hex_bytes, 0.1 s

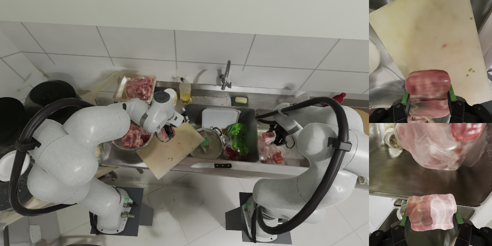R 493 1118 476, -28 96 0, 12 4 -99, 67. L -101 1047 486, 0 100 0, 35 0 -94, 58. Camera 1473, -1 89 46, 100 1 0

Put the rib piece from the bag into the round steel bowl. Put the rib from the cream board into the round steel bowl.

7D37D37D18017F07BC43E8008008008008008005F0
